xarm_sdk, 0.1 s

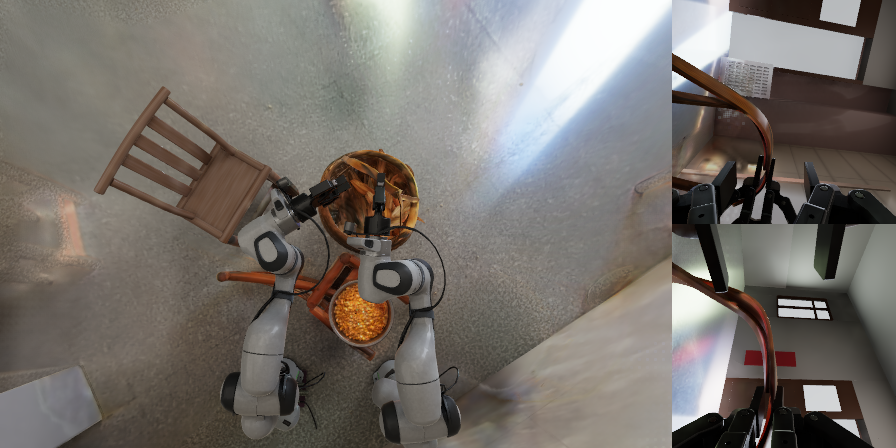R 746 -130 699, 99 -7 10, -9 7 99, 12. L 733 -26 697, 51 -85 11, 7 17 98, 59. Camera 494 -27 1722, 11 2 -99, 1 -100 -2
right.set_servo_cartesian([746.0, -129.8, 699.0, 84.5, 3.8, 85.6])
right.set_gripper_position(112)
left.set_servo_cartesian([732.6, -25.8, 696.8, 83.6, 8.1, 29.8])
left.set_gripper_position(571)

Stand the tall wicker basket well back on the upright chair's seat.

right.set_servo_cartesian([749.0, -121.8, 717.4, 83.6, -1.8, 86.1])
right.set_gripper_position(1)
left.set_servo_cartesian([732.4, -19.8, 709.9, 81.7, 8.6, 29.1])
left.set_gripper_position(581)
